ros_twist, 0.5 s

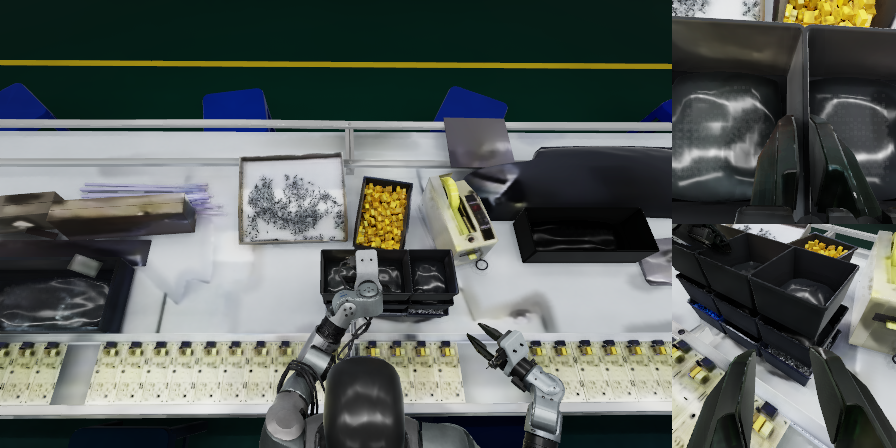R 231 -268 233, 72 60 -35, 63 -77 -1, 32. L 383 -21 184, 68 -2 -73, 5 -100 7, 6. Camera 17 56 1131, 47 0 -88, 3 -100 1

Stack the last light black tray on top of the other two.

right_twist: {linear: {x: 0.000, y: 0.000, z: 0.000}, angular: {x: 0.00, y: 0.00, z: 0.00}}
right_gripper: {position: 0.032}
left_twist: {linear: {x: -0.001, y: -0.001, z: 0.000}, angular: {x: 0.01, y: 0.01, z: 0.01}}
left_gripper: {position: 0.000}
